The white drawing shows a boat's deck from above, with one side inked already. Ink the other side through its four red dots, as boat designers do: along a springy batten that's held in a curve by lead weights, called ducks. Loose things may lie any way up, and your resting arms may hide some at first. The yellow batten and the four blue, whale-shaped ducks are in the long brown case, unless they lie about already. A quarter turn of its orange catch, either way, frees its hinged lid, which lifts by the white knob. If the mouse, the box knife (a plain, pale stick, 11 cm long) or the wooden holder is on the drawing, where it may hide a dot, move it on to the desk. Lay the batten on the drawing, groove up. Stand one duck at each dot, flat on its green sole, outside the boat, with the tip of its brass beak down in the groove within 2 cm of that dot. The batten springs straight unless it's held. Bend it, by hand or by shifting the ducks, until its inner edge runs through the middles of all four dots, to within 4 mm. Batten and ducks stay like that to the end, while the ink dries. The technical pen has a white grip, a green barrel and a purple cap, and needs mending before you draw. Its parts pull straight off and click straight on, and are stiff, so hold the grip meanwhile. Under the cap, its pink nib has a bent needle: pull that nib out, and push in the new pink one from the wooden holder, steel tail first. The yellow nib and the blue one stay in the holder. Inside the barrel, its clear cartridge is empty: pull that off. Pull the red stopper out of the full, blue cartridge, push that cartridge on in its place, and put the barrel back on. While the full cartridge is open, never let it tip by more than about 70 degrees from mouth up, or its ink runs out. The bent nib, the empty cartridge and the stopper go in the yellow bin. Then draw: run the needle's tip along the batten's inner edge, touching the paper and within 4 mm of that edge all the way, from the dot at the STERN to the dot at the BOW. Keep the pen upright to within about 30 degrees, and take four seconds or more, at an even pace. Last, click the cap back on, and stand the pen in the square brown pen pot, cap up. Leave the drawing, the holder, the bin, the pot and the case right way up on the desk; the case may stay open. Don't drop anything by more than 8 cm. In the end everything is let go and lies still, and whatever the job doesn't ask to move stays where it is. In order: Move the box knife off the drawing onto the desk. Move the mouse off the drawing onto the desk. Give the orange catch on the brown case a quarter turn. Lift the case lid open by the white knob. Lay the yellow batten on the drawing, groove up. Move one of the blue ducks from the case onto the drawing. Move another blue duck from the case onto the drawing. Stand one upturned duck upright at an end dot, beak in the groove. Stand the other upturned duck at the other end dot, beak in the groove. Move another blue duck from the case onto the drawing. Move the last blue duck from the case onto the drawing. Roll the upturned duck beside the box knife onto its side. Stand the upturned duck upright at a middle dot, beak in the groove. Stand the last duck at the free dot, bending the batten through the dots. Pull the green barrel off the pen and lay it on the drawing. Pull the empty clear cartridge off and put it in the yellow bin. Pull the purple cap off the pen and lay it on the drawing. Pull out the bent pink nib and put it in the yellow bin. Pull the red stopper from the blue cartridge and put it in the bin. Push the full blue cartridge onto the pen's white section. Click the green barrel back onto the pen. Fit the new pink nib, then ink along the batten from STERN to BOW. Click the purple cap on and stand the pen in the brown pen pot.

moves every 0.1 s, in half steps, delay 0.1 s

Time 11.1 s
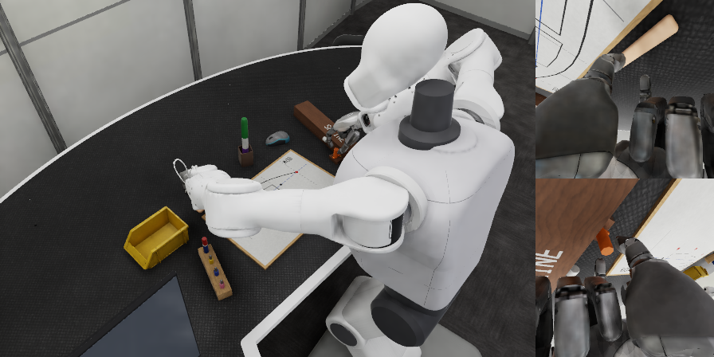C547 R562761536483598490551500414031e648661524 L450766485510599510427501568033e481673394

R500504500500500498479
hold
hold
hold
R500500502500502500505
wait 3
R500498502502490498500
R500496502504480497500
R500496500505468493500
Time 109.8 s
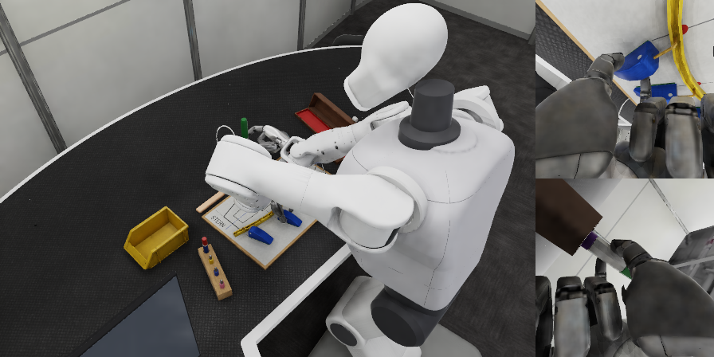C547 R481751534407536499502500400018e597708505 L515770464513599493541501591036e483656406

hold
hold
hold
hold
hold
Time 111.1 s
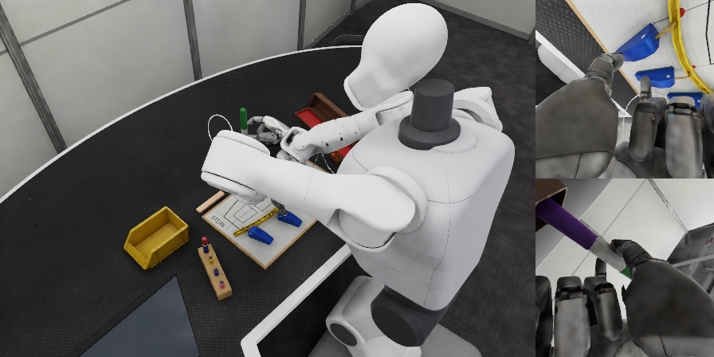C547 R480738534407536498502500400018e602702512 L515757465517598494535500594037e482648399

R527446478503484492490 L488380516503448477500
R552476455506466481490 L490378515503448475500
R579500439506450471490 L490378515503448475500
R593508423509438464490 L488376516503448477500
R593510425510442466490 L490376513503448477500
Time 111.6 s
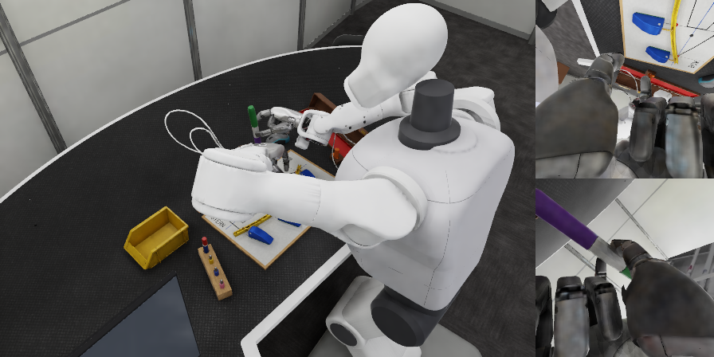C547 R493729521420552472533501406018e618691522 L513724469538592509486496599037e481637376

R585508428508444469490 L490376513503448475500
R569506440506454473490 L478404535503450475505
R556504454505464479490 L467432557503450475505
R538504467504476487490 L459470572501454478500
R524502481503484492490 L454502581499458480500
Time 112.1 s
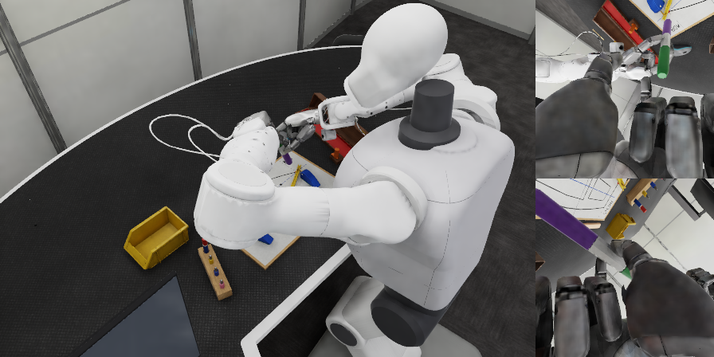C547 R512731504454571447570492429018e631680526 L506698480548581533440503580040e484633365

R511500490501492496490 L476522560500472486500
L495530539501486494500
L503526522499494496500
L509520509
L504510503
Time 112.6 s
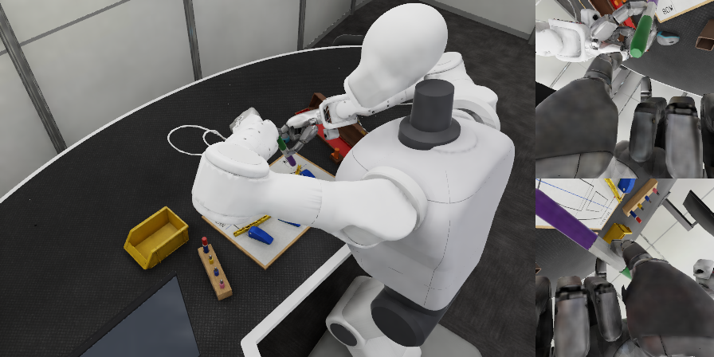C547 R514731502459573445573491433018e632679526 L502704492548577543426509567040e482635377

hold
hold
hold
L508508503503498504500
L515518506503496506500
L515528508
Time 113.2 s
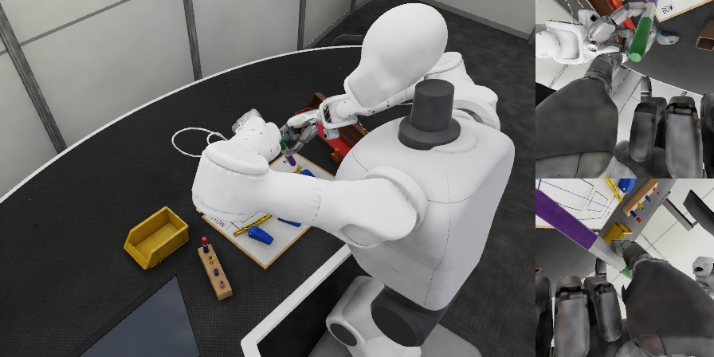C547 R514731502459573446573491433018e632679526 L503705493546577544425507566040e482636379

L515534510502498502500
L513528508
L509522505
L503512504498500500460
L502502502498500500460
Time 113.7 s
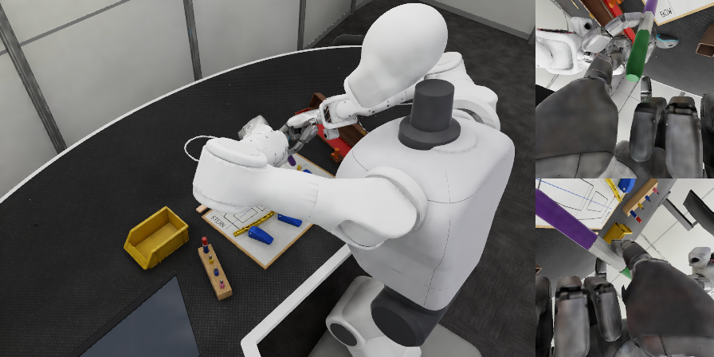C547 R514731502459573446573491433018e632679526 L506712495545577546424505565030e481638384

L500500500500500500484
L500500500500500500484
L500500500500500500484
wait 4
L497492496
L495482495
L486464488
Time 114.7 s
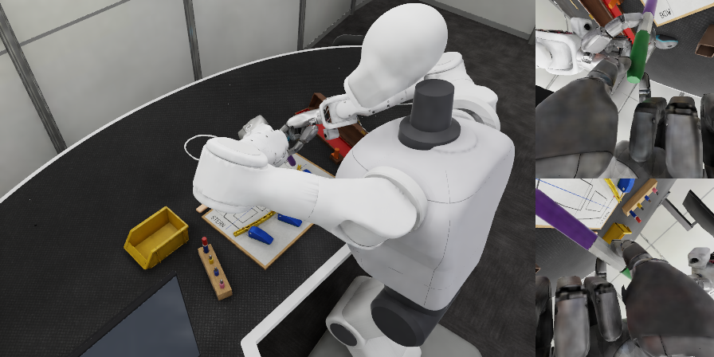C547 R514731502459573445574491433018e632679526 L506711495545577545424506565019e481637383

L481450482
L477436479
L473424475
L513444460499508506490
L557468444496518513490
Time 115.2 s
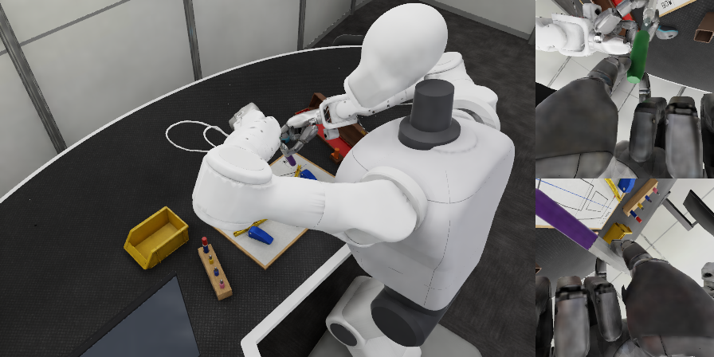C547 R514731502459573446573491433018e632679526 L502696489545578544425505566019e483633372

L565512445492524515490
L560548452490528519490
L540590470490530519490e497494539
L520622487490528519490
L517632488489528520490
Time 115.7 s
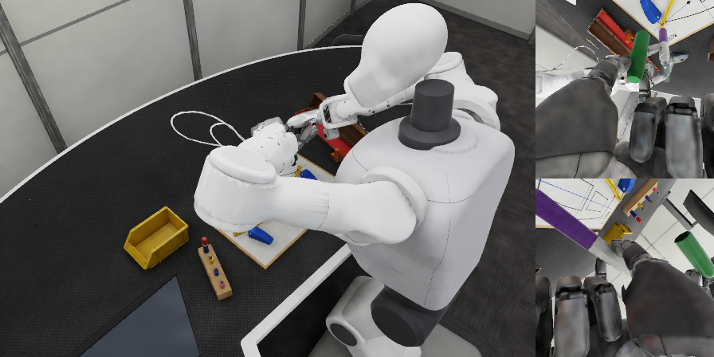C547 R514731502459573446573491433018e632679526 L516709477539588528443499582019e484631371

L517632488489530520490
L517626490490528519490
L517618490490526517490
L513598490492522513490
L511578492493518511490
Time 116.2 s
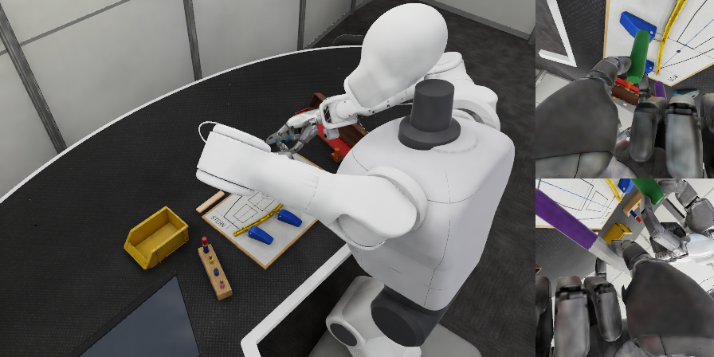C547 R514731502459573446573491433018e632679526 L519742474527596510466499594019e483638394

L507554495495512509490
L506536497497508504490
L502518500
L502504500
hold
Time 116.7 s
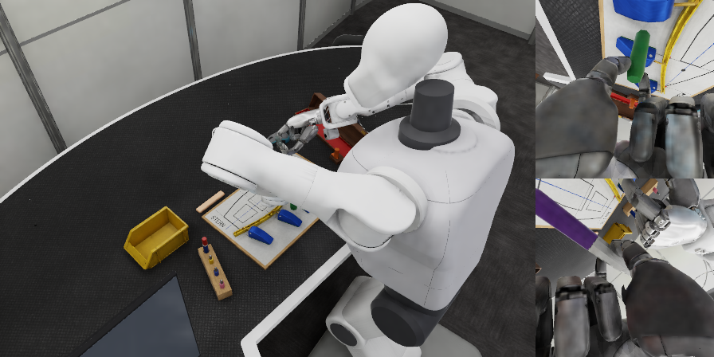C547 R514731502459573446573491433018e632679526 L521753473523597505475501597019e483644402

hold
L502508500500500502490
L504516499501502506490
L502518500
L502520500501500504490
L502518500
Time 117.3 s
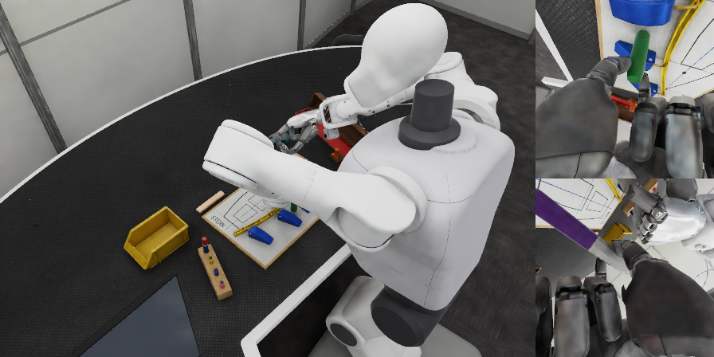C547 R514731502459573446573491433018e632679526 L521756473520598505476500597019e484645404

L500512500
L498506500500500500524
L500502500500500500524
L502500500500500500517
hold
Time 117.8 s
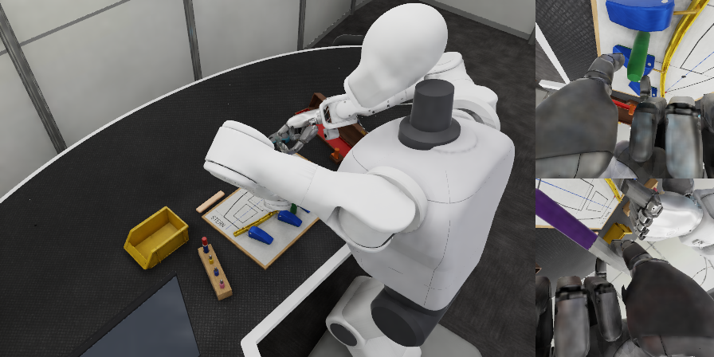C547 R514731502459573446573491433018e632679526 L521759473519598505475499597036e484647405

hold
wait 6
L500488500
L498476500
L486452500501496496500
L480432499503490492500
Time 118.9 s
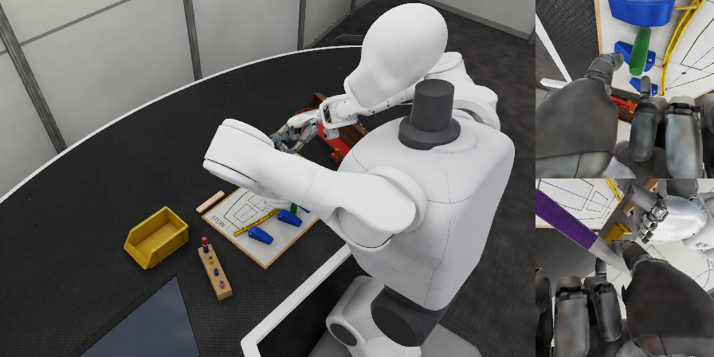C547 R514731502459573446573491433018e632679526 L521755473520598506475499597037e484644402

L456414500508478485500
L433402499511468476500
L435398511513464474500
L446398521513464474500
L463398539512464472500
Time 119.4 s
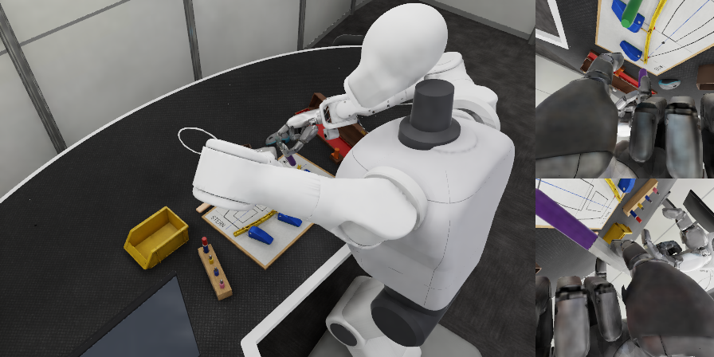C547 R514731502459573446573491433018e632679526 L508730475535591521451499587037e482636382

L475400556512464472500
L484410559511468476500
L492416560509470479500
L500454546506480485500
L506490533505488491500
